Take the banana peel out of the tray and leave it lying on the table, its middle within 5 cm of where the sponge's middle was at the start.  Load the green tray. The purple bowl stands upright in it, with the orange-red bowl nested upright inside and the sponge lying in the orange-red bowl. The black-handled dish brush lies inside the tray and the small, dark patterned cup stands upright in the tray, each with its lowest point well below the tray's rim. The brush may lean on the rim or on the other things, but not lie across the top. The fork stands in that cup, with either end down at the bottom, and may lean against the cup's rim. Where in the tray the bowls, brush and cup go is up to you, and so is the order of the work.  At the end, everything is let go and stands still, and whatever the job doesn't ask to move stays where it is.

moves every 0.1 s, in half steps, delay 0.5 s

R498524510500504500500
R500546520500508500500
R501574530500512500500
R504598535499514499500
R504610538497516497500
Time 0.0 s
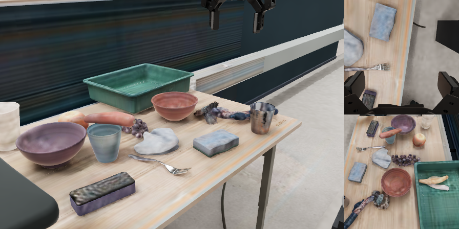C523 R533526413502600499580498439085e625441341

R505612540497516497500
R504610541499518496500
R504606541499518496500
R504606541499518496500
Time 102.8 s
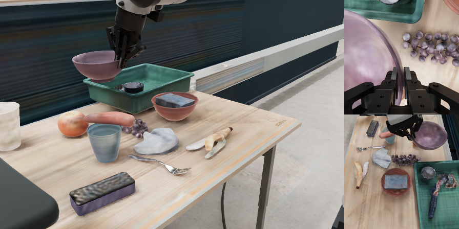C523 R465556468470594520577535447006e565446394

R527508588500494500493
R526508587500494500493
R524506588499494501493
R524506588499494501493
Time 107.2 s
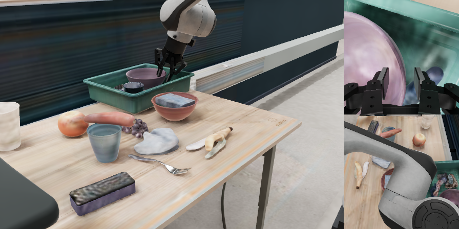C523 R493588542466593514585537463031e569491436

R520418492
R523392486e516416471
R527380476499494499500e523406466
R529380464497488500500
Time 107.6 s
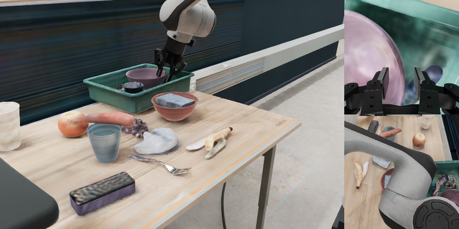C523 R493588542466593513585536462031e569491436

R535412441497472503500
R542446423496456504500
R548480412494446506500
R551500406494442506500
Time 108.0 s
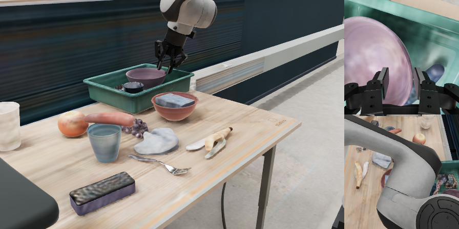C523 R494578543467593515586536463031e570487434

R548508403496440507500
R544508402496438507500
R541504402496438510500
R540500400496438510500
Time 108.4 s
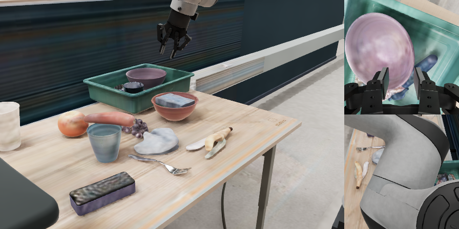C523 R498565540467594511590535474031e573478431

R541496402497438508496
R541496402497438508500
R539496403497438508500
R539498403498438507500
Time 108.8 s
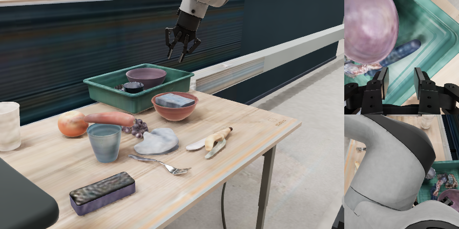C523 R505568531466594500594534500031e580473431

R539502403498438507500
R541506404500440506500
R532502424500454506500
R526508430501462504500
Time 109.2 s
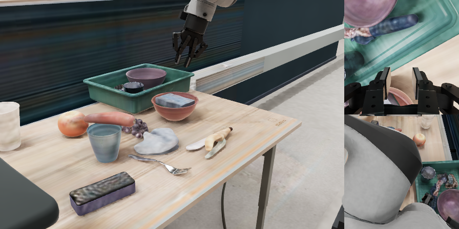C523 R511569521466593488590536526027e585470430

R521512435501466504500
R519514437501468504500
R516514439500470503500
R515508446501474501500
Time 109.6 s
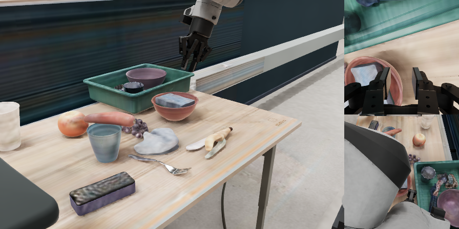C523 R515571512469592477578539549027e589468429

R512506455503480503500
R508504459501484504500
R506506463501488504500
R505508465501488504500
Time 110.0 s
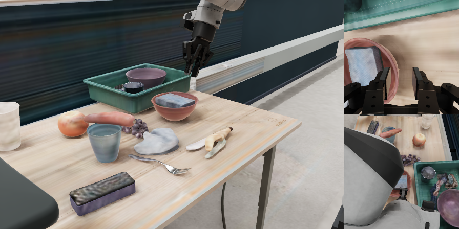C523 R518575507471592473571539559027e590467429

R502510467504488504500
R503506472504490504500
R500504475504490504500
R502500476503492506500
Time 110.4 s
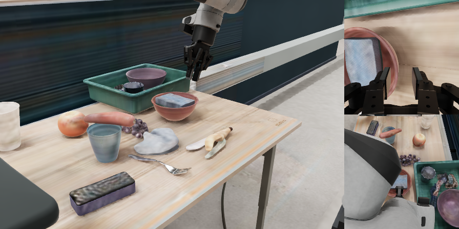C523 R518577503473592471567539562027e590467429

R502498479503492506500
R502496479503492506500
R502496479503492506500
R502498479501494504500
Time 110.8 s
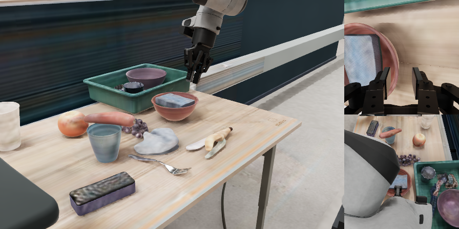C523 R518579502474592470567539563027e590467429

R504498482
R504498485
R503496492
R499496496
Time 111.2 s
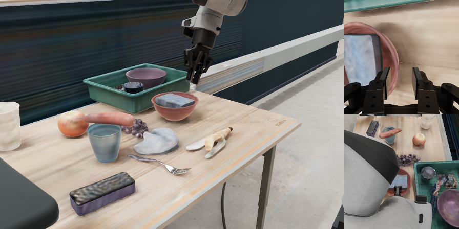C523 R518579502474592470566539564027e590467429

hold
hold
R497502503
R496502501
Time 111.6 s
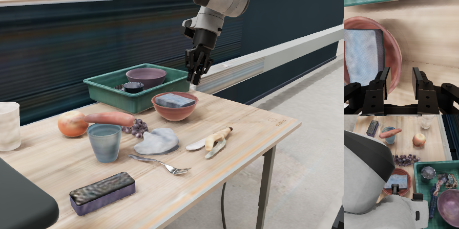C523 R519579499473592470564540566027e591465428

R496502501
R496502501
hold
hold
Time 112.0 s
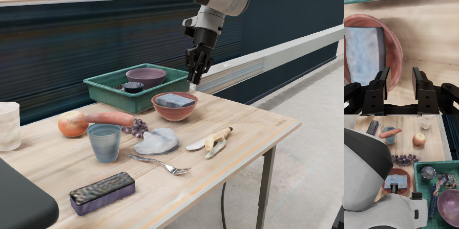C523 R519578499474592471564539566027e591465427

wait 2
R492530494
R485558484
R485558484
R482564481
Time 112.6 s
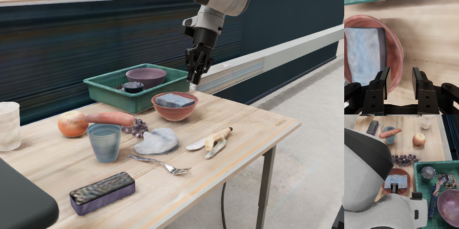C523 R519578499473592470564540566027e591465427

R482562484
R487542493
R492526497
R497512503
R501504504
R501504504
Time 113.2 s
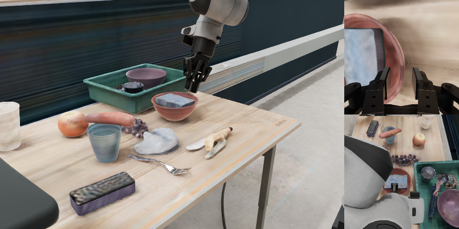C523 R517586496472591470564541565027e591467429

R501504504
R500502503
hold
R501500504503498497473
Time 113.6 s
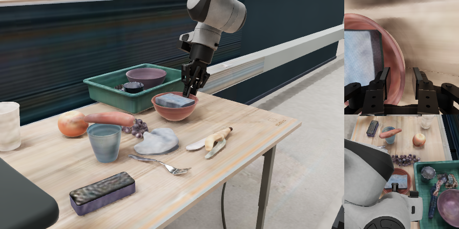C523 R515590495471591469564542565027e590469430

R501498504501500499473
R501498504501500499475
R503498503500502500491
R501498501500502500492
R500498500500502500492
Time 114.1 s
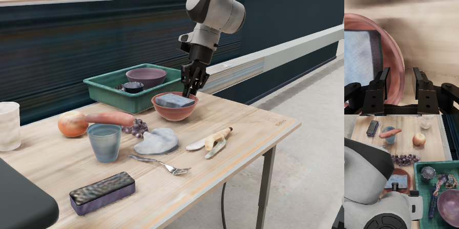C523 R515590495473591470563541566025e590469430

R499498499500502500492
hold
hold
hold
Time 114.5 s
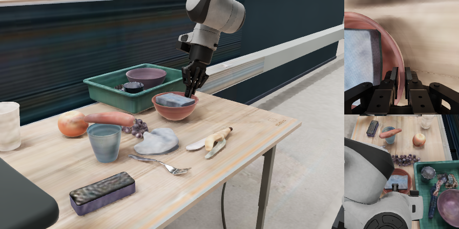C523 R515590495473592471563540567008e590469430

hold
R499468499
R499438499
R500392497
R502356493
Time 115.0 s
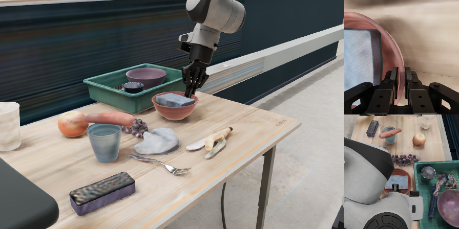C523 R515590496473592471564540566008e590469430

R504354490
R506366489
R504412487494500503492
R503452489493500504492
R499484487491502506492
R496498490490502507492
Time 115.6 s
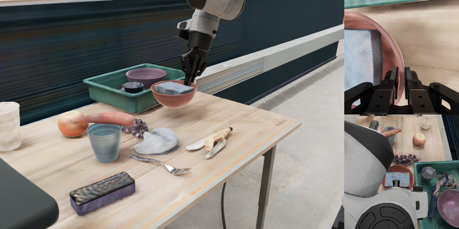C523 R515577497475593473564537567008e590464426

R496502490491502508492
R496502490491502508492
R494502491491502508492
R494502491491502508492
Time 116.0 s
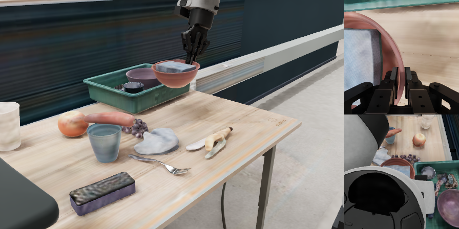C523 R516563497476594474564535568008e590457420

R496502493493500507492
R496502496496498504492
hold
hold
hold
